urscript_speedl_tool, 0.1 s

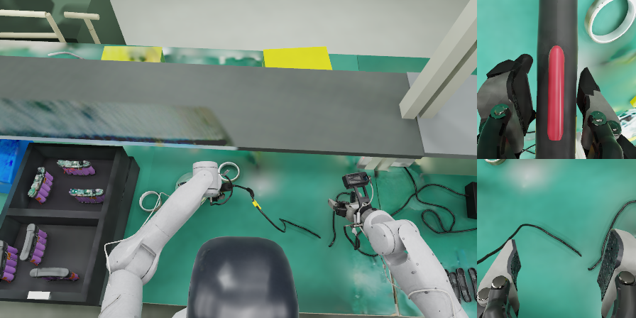R 325 1023 397, -28 69 67, 96 17 23, 71. L -75 1202 509, 8 96 26, -7 -26 96, 35. Camera 1376, 0 88 47, 100 0 0

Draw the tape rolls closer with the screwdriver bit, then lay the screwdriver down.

speedl(in_tool([0.000, 0.000, 0.000, 0.00, 0.00, 0.00]), a=5) # right
rq_move(102) # right
speedl(in_tool([0.058, -0.184, -0.064, 0.09, 0.09, 0.13]), a=5) # left
rq_move(255) # left
